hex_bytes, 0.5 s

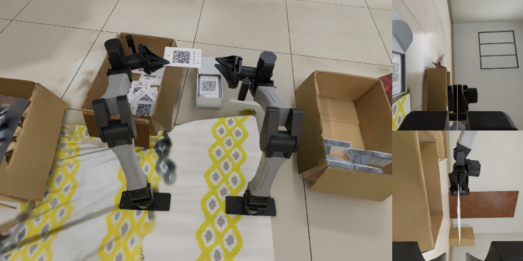R 102 597 641, -99 0 16, 0 -100 2, 29. L -102 590 623, 94 1 35, 3 -100 -4, 0. Camera 878, 2 88 48, 100 -2 0

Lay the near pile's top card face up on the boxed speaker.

8008008008008008009917D28158977D27BB7E9FFF
